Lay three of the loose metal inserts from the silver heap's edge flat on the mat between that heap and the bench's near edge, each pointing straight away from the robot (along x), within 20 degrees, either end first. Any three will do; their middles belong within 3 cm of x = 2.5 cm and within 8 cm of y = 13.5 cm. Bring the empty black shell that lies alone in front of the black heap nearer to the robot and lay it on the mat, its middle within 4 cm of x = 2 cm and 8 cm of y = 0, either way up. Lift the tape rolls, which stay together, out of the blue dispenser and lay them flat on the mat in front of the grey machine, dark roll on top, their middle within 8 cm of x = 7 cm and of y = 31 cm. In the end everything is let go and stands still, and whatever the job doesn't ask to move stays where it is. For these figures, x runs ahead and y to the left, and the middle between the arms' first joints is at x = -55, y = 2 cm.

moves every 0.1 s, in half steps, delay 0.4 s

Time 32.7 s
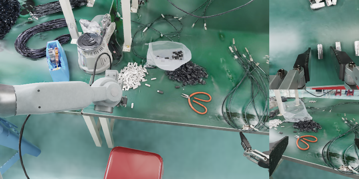C557 R591666317487522597599499513101e583682161 L480714366504593537599501486033e404599300

L433462529506492499500
L435472527506492499500e458518469
L458484518504494499500e471522482
L462484515502492500500
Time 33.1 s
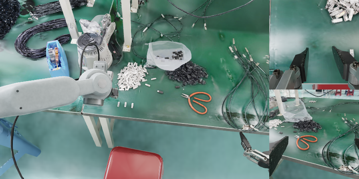C557 R591666317487522597599499513101e583682161 L469703371502591542600501493037e395600295

L450478521504492499500
L431468531508490499500
L456480520504494499500
L460484517502494502500e482510484
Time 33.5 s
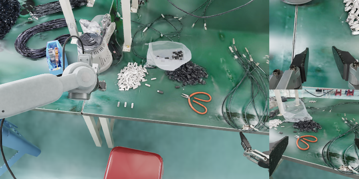C557 R591666317487522597599499513101e583682161 L459698376500589545600502497037e388601289

L446478521504494501500e477512479
L433472529506490499500
L458482518504494499500
L460480521506494499500
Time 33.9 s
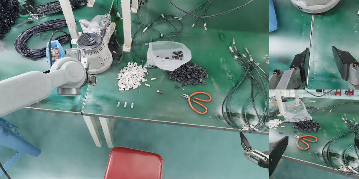C557 R591666317487522597599499513101e583682161 L449693380497588548600502502037e384601285

L449478529506494499500
L432474537506490499500
L457484524504494499500
L459488527504494499500
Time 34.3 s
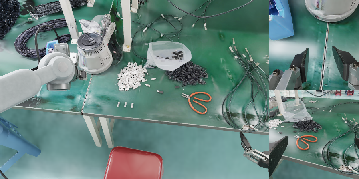C557 R591666317487522597599499513101e583682161 L439689384495586551600502507037e380603281

L450488537504494499500
L435486547506490501500
L457492528504492501500
L464498531502494500500
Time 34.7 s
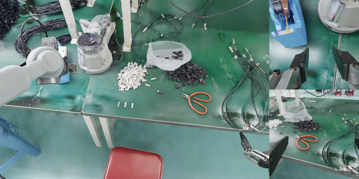C557 R591666317487522597599499513101e583682161 L430686390493584554599501511037e378603279

L458498546504492499500
L446496551506490501500
L466498533504494501500
L471500526
